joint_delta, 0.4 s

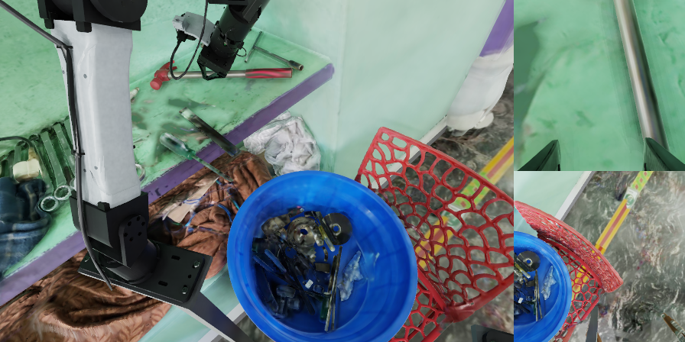R joints -13 77 99 -84 -7 -11, 276 -325 307, 47 1 -88, -1 -100 -2, 98. L joints -8 123 93 -52 -42 -98, 442 331 70, 19 66 -73, 97 -3 22, 45. Camera -81 -4 410, 56 30 -77, 30 -94 -15

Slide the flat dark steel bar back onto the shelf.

L446332284569498631507
